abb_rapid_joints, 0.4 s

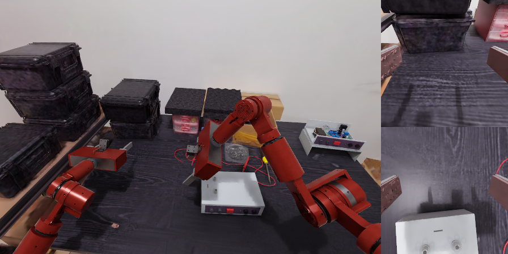R joints 164 -103 -111 -57 39 104 -45, 527 2 141, 17 45 -88, 98 -12 13, 94. L joints -100 -90 119 -112 22 55 -25, 669 292 131, 93 -13 -34, -14 -99 0, 94. Torso joints 589. Base. Head 0 35. Camera 107 -1 623, 81 0 -59, 0 -100 0
T_ROB_R: MoveAbsJ [164.0,-103.1,-111.4,-56.5,38.8,103.8,-44.8], vmax, fine, tool0;
T_ROB_R: g_MoveTo 94.0;
T_ROB_L: MoveAbsJ [-99.8,-90.3,118.6,-111.6,21.5,54.9,-24.5], vmax, fine, tool0;
T_ROB_L: g_MoveTo 94.0;
Set_torso [589.4];
Set_base [0.0,0.0,0.0];
Set_head [0.0,35.4];

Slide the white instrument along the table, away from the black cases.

T_ROB_R: MoveAbsJ [162.3,-102.8,-111.9,-57.0,38.7,102.6,-45.4], vmax, fine, tool0;
Set_head [0.0,35.3];
